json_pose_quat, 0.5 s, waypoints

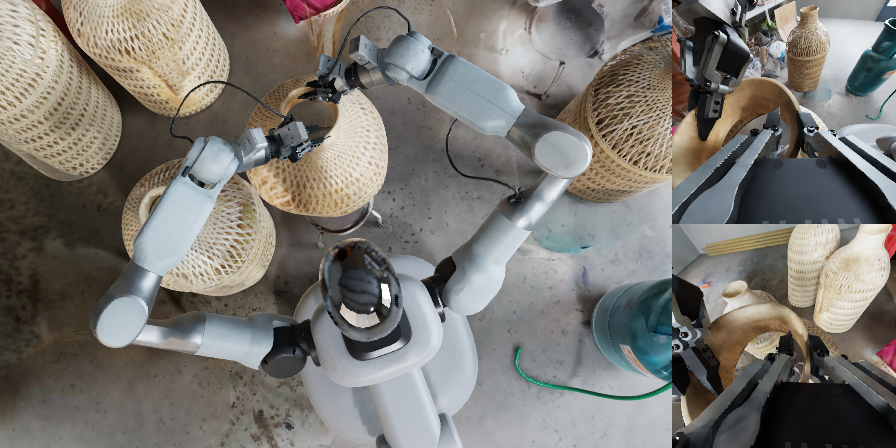R 541 -15 776, 27 78 -57, 90 -42 -14, 14. L 429 -41 779, 12 -82 -56, -99 -5 -14, 18. Camera 6 -6 1963, 18 1 -98, -32 -94 -7
{"right": {"position": [0.541, -0.015, 0.776], "rotation": [0.300, -0.763, -0.449, -0.354], "gripper": 0.014}, "left": {"position": [0.429, -0.041, 0.779], "rotation": [0.275, 0.618, -0.632, 0.378], "gripper": 0.018}}

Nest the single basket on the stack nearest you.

{"right": {"position": [0.543, -0.017, 0.774], "rotation": [0.298, -0.765, -0.448, -0.354], "gripper": 0.000}, "left": {"position": [0.431, -0.041, 0.778], "rotation": [0.273, 0.620, -0.632, 0.376], "gripper": 0.000}}
